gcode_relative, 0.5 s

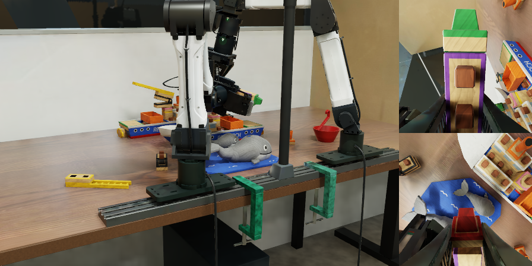R 298 17 226, 17 17 -97, 67 -74 -1, 31. L 246 -21 193, 46 -89 -7, 19 17 -97, 31. Camera -784 651 379, 86 -46 -24, -47 -88 0

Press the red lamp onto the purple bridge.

T1 G91 G1 X-0.9 Y-1.2 Z-0.4 A-0.5 B0.6 C0.0 S19.2
T2 G91 G1 X0.4 Y0.5 Z0.0 A0.0 B0.0 C-0.1 S19.4
